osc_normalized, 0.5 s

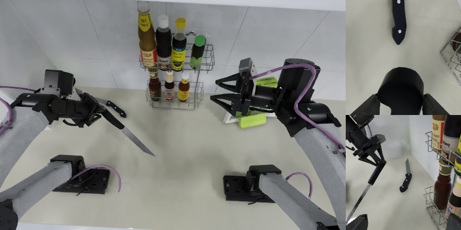R 209 -136 324, 30 93 -20, 95 -32 -7, 59. L 219 257 149, 45 -31 -84, 63 -56 54, 31. Camera -110 -12 716, 51 0 -86, 4 -100 3

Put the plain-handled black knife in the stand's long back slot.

[0.000, 0.000, 0.000, 0.000, 0.000, 0.000, -0.35, 0.085, -0.260, 0.212, -0.006, -0.378, -0.422, 1.00]
